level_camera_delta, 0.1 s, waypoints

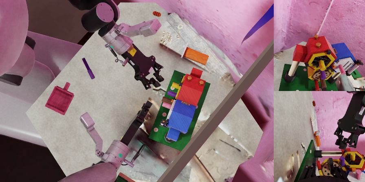R 27 1264 175, 51 18 84, 23 -97 7, 29. L 61 1219 249, 67 42 -61, -45 -42 -79, 16. Camera 1343, 0 98 18, 100 0 0

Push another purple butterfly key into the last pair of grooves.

R467502518494493523501 L501530495509516480492
